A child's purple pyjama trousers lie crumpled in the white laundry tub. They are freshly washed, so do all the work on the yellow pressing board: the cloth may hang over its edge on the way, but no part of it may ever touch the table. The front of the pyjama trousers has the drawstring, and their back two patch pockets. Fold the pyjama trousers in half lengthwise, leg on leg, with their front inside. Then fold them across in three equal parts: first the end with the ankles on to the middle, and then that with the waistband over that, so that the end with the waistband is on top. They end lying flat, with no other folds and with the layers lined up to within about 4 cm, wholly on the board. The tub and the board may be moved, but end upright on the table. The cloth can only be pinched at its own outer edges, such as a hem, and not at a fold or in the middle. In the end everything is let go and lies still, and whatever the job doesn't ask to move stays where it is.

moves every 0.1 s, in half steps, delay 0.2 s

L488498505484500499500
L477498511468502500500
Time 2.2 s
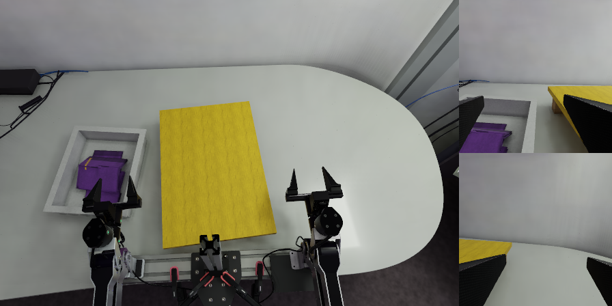C562 R563697342495501600600494505088 L415700335491501600600498509089

L465494514460500498492
L465498514456500498492
L465498516456500498492
L467496516458500498495
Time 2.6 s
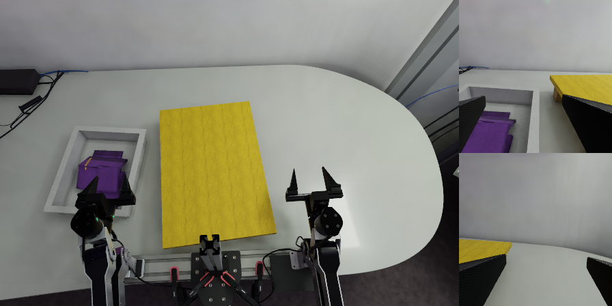C562 R563697342495501600600494505088 L411700337492520598600499508084

L467494516458500498493
L469494516458502496495
L469494516460502496494
L467494516460502496500
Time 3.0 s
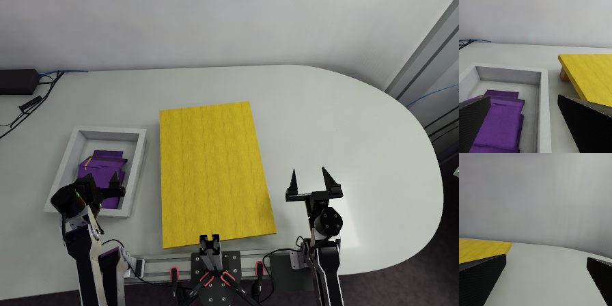C562 R563697342495501600600494505088 L405699339492547588600501508075

L467494516458502498493
L467494518458502498495
L467494518460504498494
L467494518460504498500
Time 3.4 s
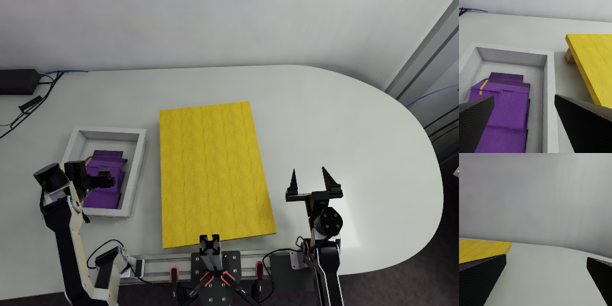C562 R563697342495501600600494505088 L399698341495569572600500507067

L465494516458502498494
L467494518458502498495
L479498515476502499500
L483498515480504499495
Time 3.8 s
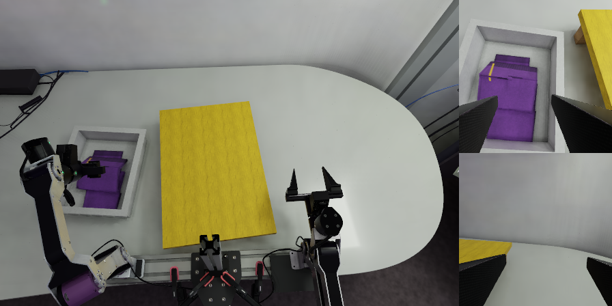C562 R563697342495501600600494505088 L393697343497586550600501506060

L484498507476504499500
L481496513474504499500
L490500509484504499500
L492500510488502499500
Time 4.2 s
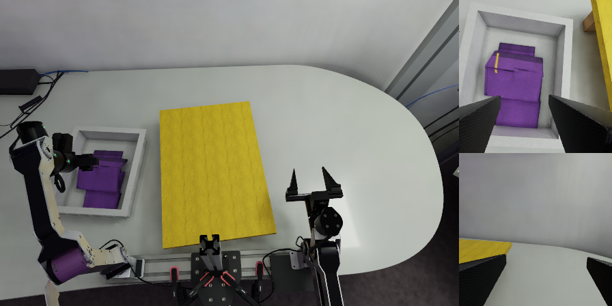C562 R563697342495501600600494505088 L389696345498593536600500506054

L490498505484502499500
L488496509482504499500
L488498509480504499500
L490500507484504499500
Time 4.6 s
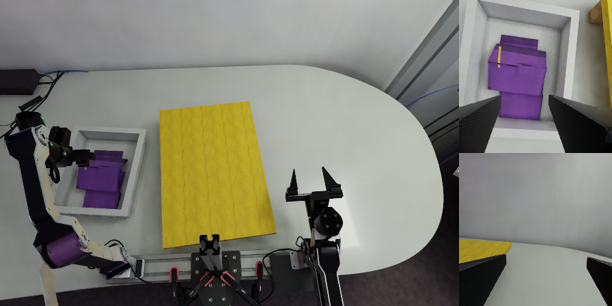C562 R563697342495501600600494505088 L387696346498596526600500505054

L496502506492504500500
hold
hold
hold
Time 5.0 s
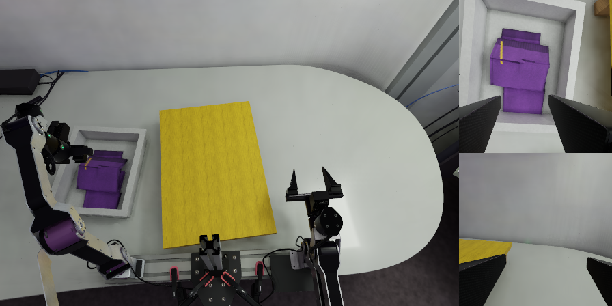C562 R563697342495501600600494505088 L385696347499598519600500505054

L511524517490500496476
L520548531482498493476
L524564539478498491487
L524566539478496491500
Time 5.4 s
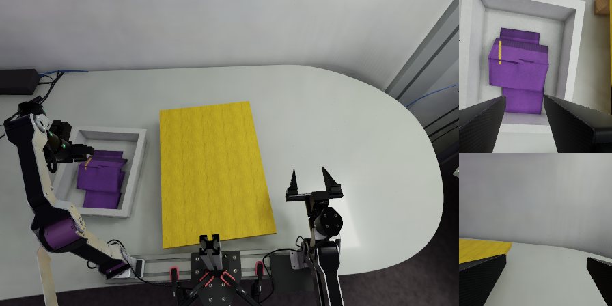C562 R563697342495501600600494505088 L386697349500599516600499505037

L524564539478496491500
L524562539478498491500
L524564539478496491500
L524564539478496491500
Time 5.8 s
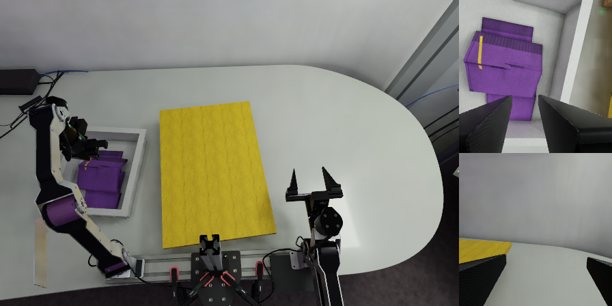C562 R563697342495501600600494505088 L391709356506600502599494508031

L524560537478498491500
L517542525486498493500
L515534521488498495500
L513528519490498496500
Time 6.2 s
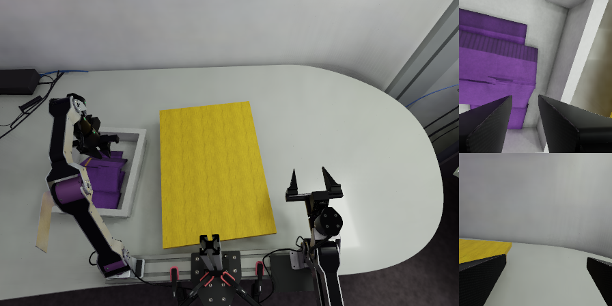C562 R563697342495501600600494505088 L395720363511599489599491511031

L513528521492498496500
L511526517492498496500
L509520512492498496500
L509516510494498496500
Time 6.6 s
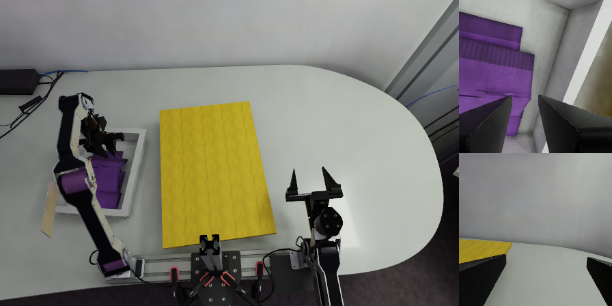C562 R563697342495501600600494505088 L397725366513598483599489513031

L507514510
L507514510496500498500
L510514508494500498500
L510514508496498496500
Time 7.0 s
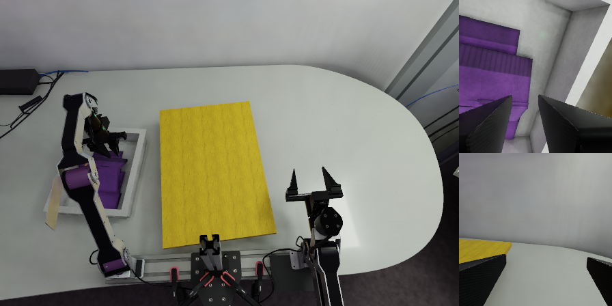C562 R563697342495501600600494505088 L398728368514597480598488515031

L506508504
hold
hold
hold
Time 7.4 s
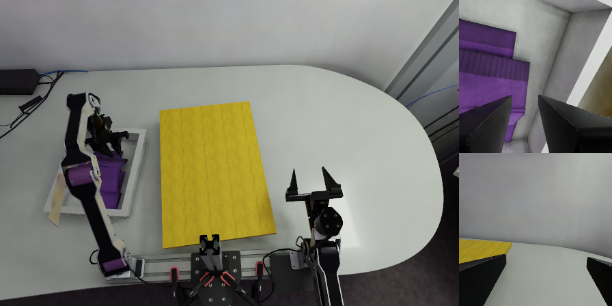C562 R563697342495501600600494505088 L399730369516596478598487515031

L502512498494500500500
L504524494490500500500
L504532492488502497500
L504528492490502498500
L502522494492502500500
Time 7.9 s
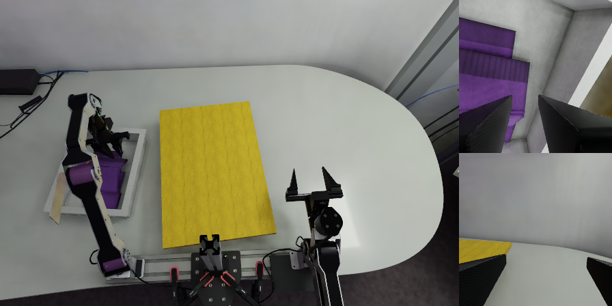C562 R563697342495501600600494505088 L399732369517595475598487516031

L502514496494502500500
L502514494
L500514492
L500512494
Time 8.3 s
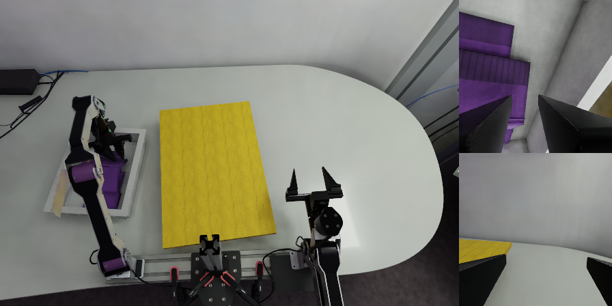C562 R563697342495501600600494505088 L400736368518594470598487516031

L500508494500500500492
L498502498500500500492
L498500498500500500489
L498500500500500500493
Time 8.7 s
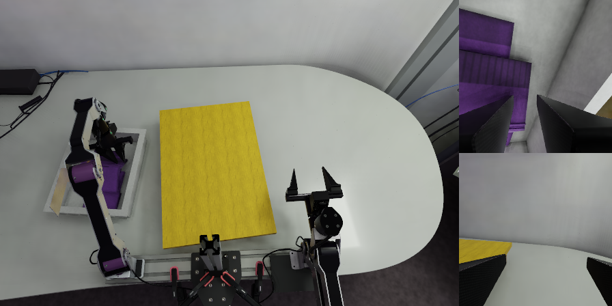C562 R563697342495501600600494505088 L400738367518593469598487516025

L500502500500502500480
L500500500502502502483
L500500500502500502489
L498500498500500500489
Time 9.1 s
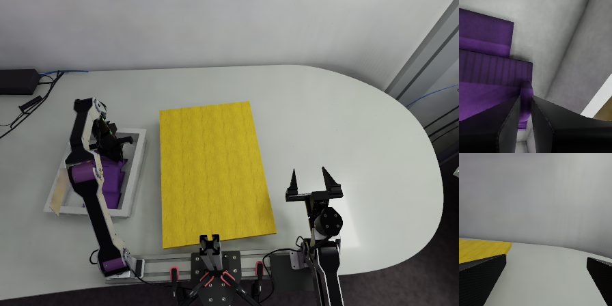C562 R563697342495501600600494505088 L400738367518593469598487516012

L498498500500502500489
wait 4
L488476491512490501490
L477448485524480501490
L469426480534472502490
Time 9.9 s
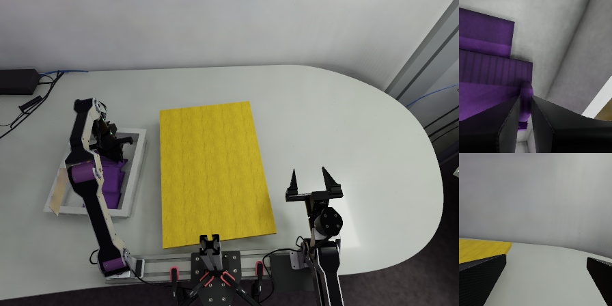C562 R563697342495501600600494505088 L400738367517594470598487516012

L469420478536472502490
L473422477534474500490
L471426477532472500490
L469428478532472500490
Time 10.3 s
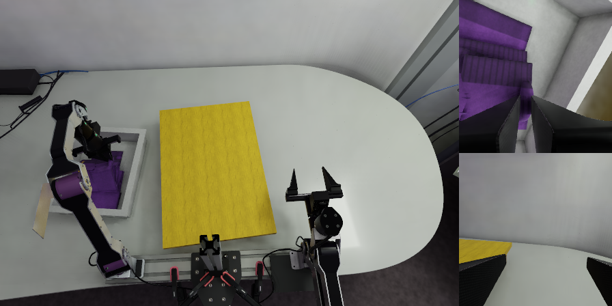C562 R563697342495501600600494505088 L394726364520598492594483528012

L471426479534474502490
L471426479534474502490
L471424479534474502490
L471426479534472502490
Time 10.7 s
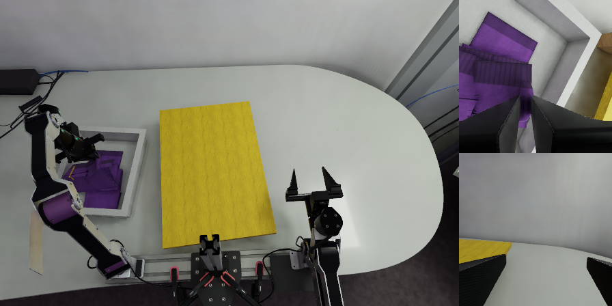C562 R563697342495501600600494505088 L388713360519597516588476540012

L471426481534472502490
L483452487522484501490
L494478494510494500490
hold
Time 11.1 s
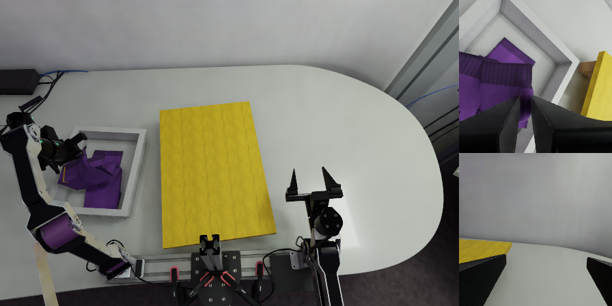C562 R563697342495501600600494505088 L383700356513591539581468549012

hold
hold
hold
hold
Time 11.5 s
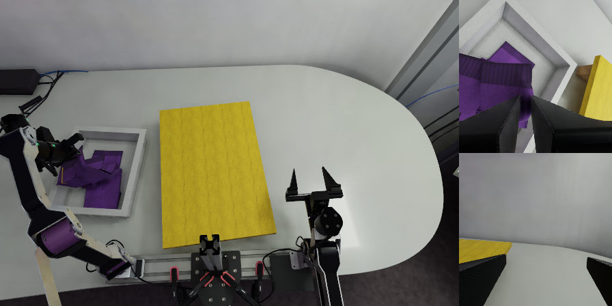C562 R563697342495501600600494505088 L382699355512590541580467550012

hold
hold
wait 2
R498494500500496500500 L500470502516500503490
R496490500498494500500 L498440504530500505490
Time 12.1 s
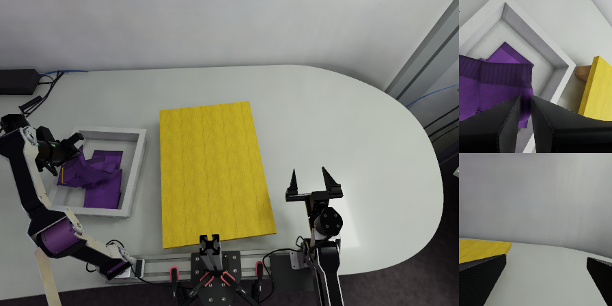C562 R563697342495501600600494505088 L382699355513590541580466550012

R500488500 L496444498526498507490
R498488500500496500495 L498438498528498509490
R496488502498492500495 L500428500534498508490
R500490502 L498444498526498507490
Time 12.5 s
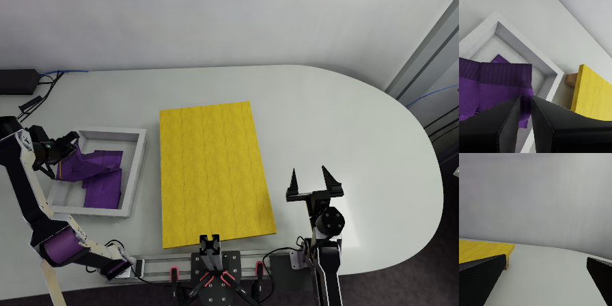C562 R563696342491500600599494509088 L383690356511583554580461545012

R502490502498498500500 L498442496526498507490
R496486500500494500500 L500432498532498506490
R500488500 L498446498526496505490
R500488500500496500495 L498442496528496507490
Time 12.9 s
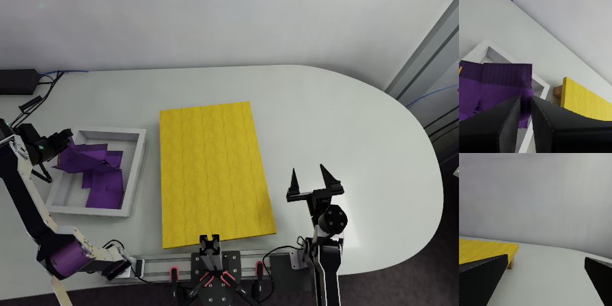C562 R562694342487502599599494513084 L383679357508572569582455537012

R496486502500494500495 L500430498534498508490
R500488502 L498446496526498507490
R498488502500496500500 L500442496526498507490
R496486500498494502500 L500432498532498508490
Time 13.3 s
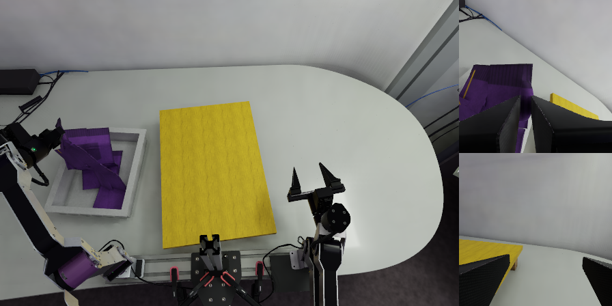C562 R561692342484502599598494516080 L382668357504557582583452529012

R500486500 L500446498526498507490
R500488500500496500495 L502444494520498503490
R496492500498494500495 L502432494520500499490
R500492502 L502424494524502501490
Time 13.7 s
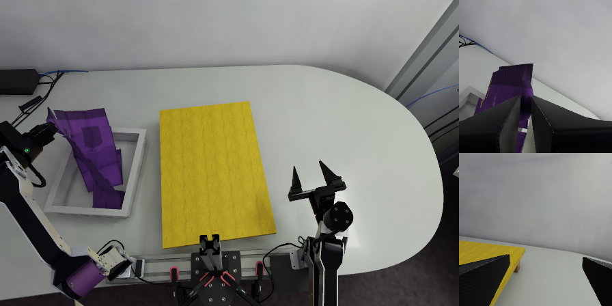C562 R560690342480502598598494520079 L383657357502542591584450522012

R498488502498496500500 L502414494524502501490
R496490502498494500500 L504416494522502499490
R500490502498496500500 L502412494522502499490
R500494500 L500440496514500501490
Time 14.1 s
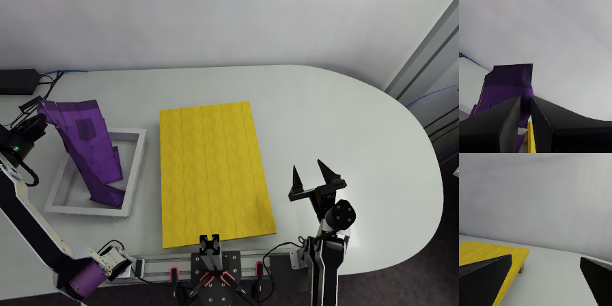C562 R559688342477503597597495524075 L383644356504529596582445513012

R500492500500496500495 L500442496514500501490
R498492500498494500495 L500434498518502497490
R500492502 L502418496522502497490
R500492502 L500442496514500501490
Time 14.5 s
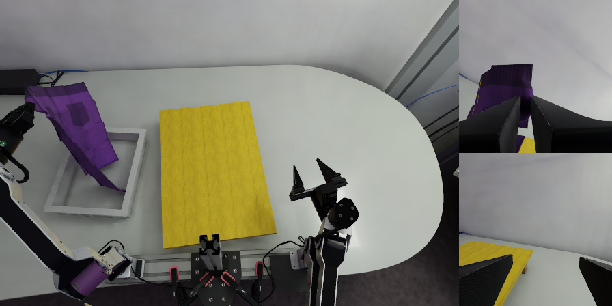C562 R559686342473503596596495527072 L384632355506518598581442506012

R498494502500496500500 L502442496514502501490
R498492500498494500500 L504432496516504497490
R498490502 L506418496520504497490
R500490502 L504444496514502501490
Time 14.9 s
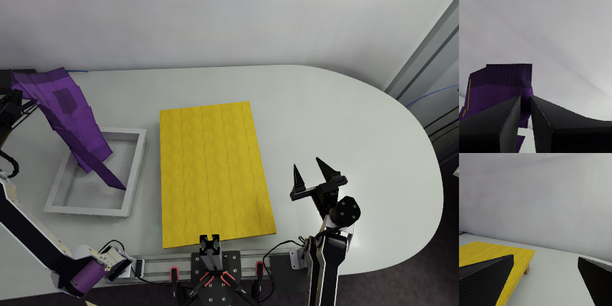C562 R558685342471504596595495530071 L385619354508507599579439498012

R498494500500496500495 L512448499512510501490
R496494500498494502495 L522440501512518495490
R498492502 L526426501514520495490
R500492502500498500500 L516448501510512498490
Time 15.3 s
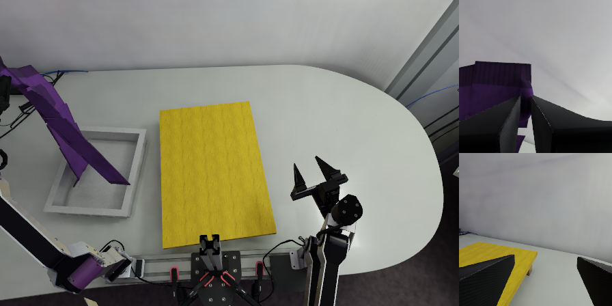C562 R558683342468504595595495532068 L388608354514497599576437487012

R498492500498496500500 L516448501510512498490
R498492500498494500500 L526438501512518495490
R498488502 L532426502516520497490
R500494502 L520450501510514500490
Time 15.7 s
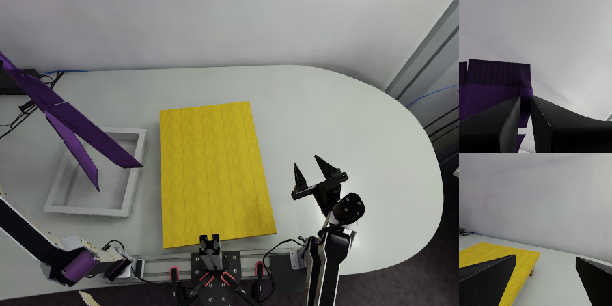C562 R557682342465505594594496535066 L392597354525489596571434474012

R498492502498496500495 L530460501508516500490
R498492500498494500495 L546458504508522494490
R498490502498494500500 L552456503510524498490
R500492502498496502500 L562472501506524502490
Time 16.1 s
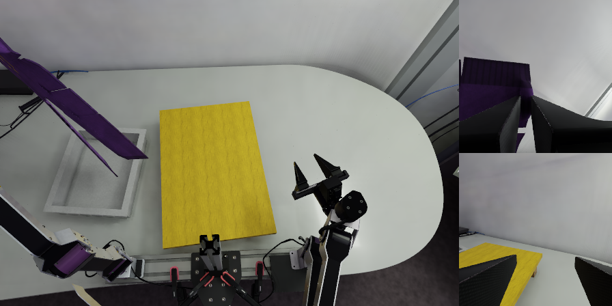C562 R556680342463505593593496538063 L398587354536482592564434462012

R498490502498496502500 L570488501502524502490
R498490502498496500500 L578496502500526500490
R498494500 L552496499500518500490
R500494500500496500495 L552496499502518500490
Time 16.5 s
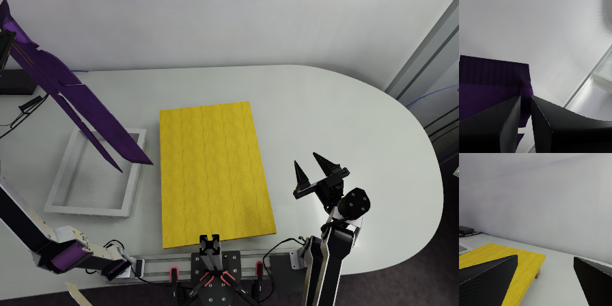C562 R556678342459506591591496541062 L410582354551479583557435449011

R498492500500494500495 L566496499502522500490
R500490502 L580494498502526500490
R500492502498498500500 L552494497500518500490
R498490502498496500500 L552498497502518502490
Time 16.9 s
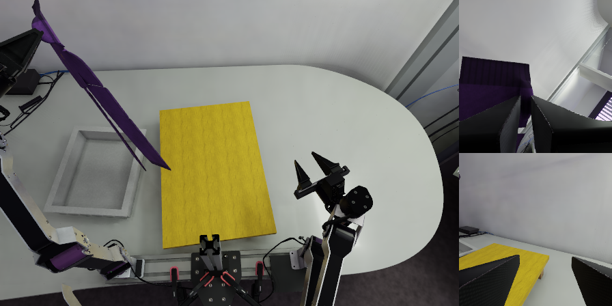C562 R555677342456506590590497544057 L422582354563479575548435441011

R496490502498494502500 L564500497504522504490
R498490502 L570502499504526502490
R498490500498494500495 L568504499508528506490
R496486500498492500495 L572510496511530511490
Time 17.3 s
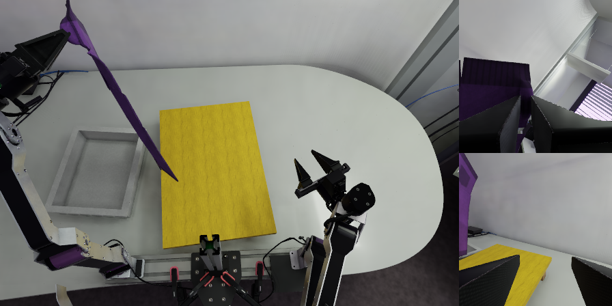C562 R554675342454506589589497546057 L434582353573479565540436434011

R500490502 L554510501508522508490
R498490502498496500500 L556508499510522508490
R496490502498494500500 L566508495511528511490
R498490502 L554508495508524508490
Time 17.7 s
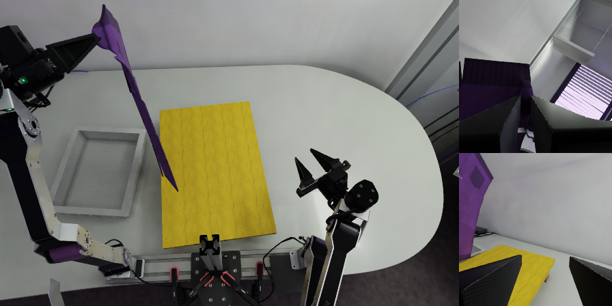C562 R554673342450507587587497550053 L447583353585480549531442424011

R498490502498496502495 L548522496507520510490
R496488500498494502495 L552536495509522516490
R498490500500494500500 L548534494505520512490
R500492502500496500500 L538544498501516512490
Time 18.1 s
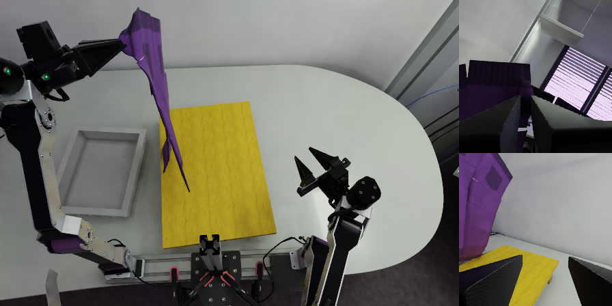C562 R553671342447507585585498553050 L457587351593485534522450416011

R500492502498496500500 L534560494503514516490
R498490502498494500500 L537566490501516518490
R500492502 L524544493497510512490
R498490502498496502494 L522536495501500514490
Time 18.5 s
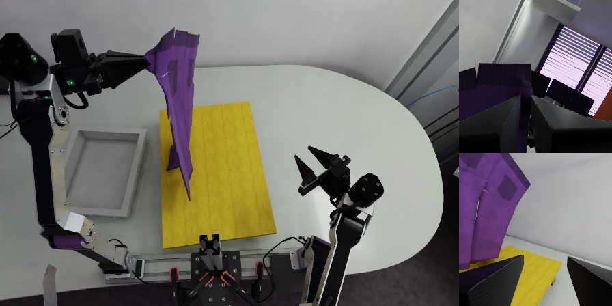C562 R552669342444508582583498556048 L465597350597495522518456412011

R496488500498494502494 L520538495511494521490
R498490500 L518528493505494516490
R498490502498496500500 L512520497507486516490
R496488502498492500500 L510524500515478523490
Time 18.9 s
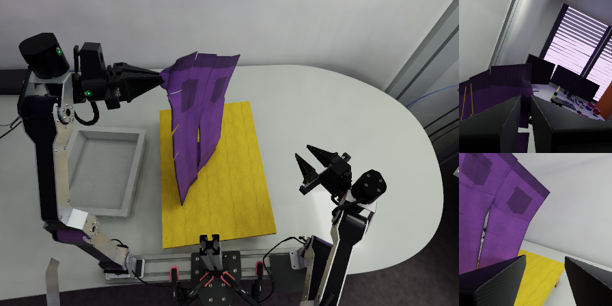C562 R551668342441508580581499559043 L469606349598505521522461411011

R494486502498492500495 L510522493515478525490
R498488502498494500495 L509512484515482521490
R498490500 L507508486513486515490
R500494502 L502504490508492508490
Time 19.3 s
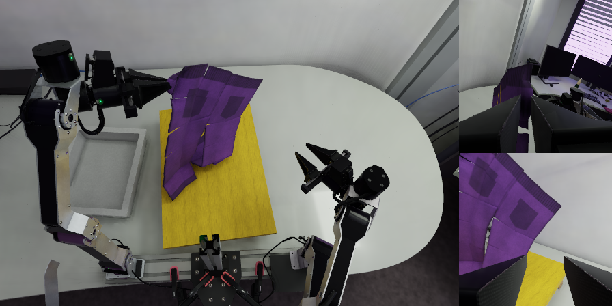C562 R550665342438509578578499563040 L471611350592518536539472413011

R498494502500496502500 L502508494508492508490
R498494502 L504512496509488512490
R498492500498496500500 L506512492509488514490
R498490500498494500500 L506508490509488514490
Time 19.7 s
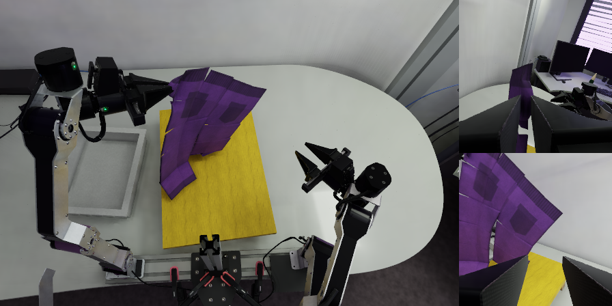C562 R550664342436509576577499564038 L472613349587522544548480415011

R498492500 L502504492506494508490
L500498492
hold
hold
